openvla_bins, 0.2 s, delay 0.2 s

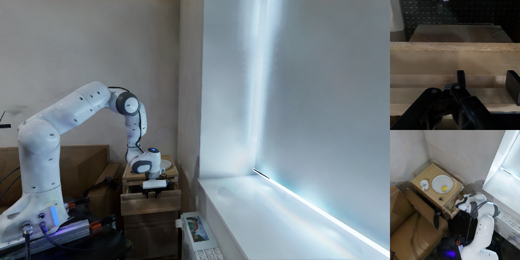R -280 432 1236, -10 93 36, -97 -1 -25, 50. Camera 553, 2 -99 -13

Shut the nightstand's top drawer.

124 126 145 131 128 128 145
